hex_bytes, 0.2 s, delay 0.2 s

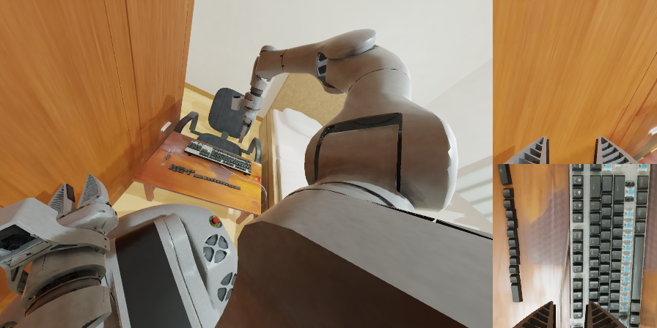R 155 439 618, 11 99 -12, 11 11 99, 23. L -252 402 184, -55 36 75, 70 -30 65, 35. Base. Head -43 55. Camera 687, 29 67 68, 92 -39 0

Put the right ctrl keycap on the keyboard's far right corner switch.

7B27ED7C67F17F27FFCB6800800800800800800B37800800800800800
